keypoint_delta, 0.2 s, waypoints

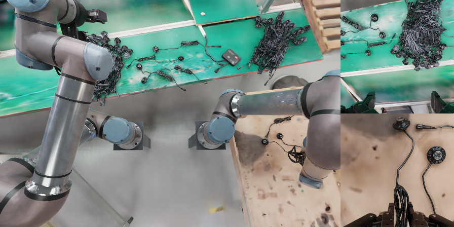R 742 1029 -3, 0 100 0, 49 0 87, 23. L -289 543 480, 1 85 53, -100 2 -1, 88. Camera 986, 0 97 23, 100 0 0

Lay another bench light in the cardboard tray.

R521544487511501521489501481
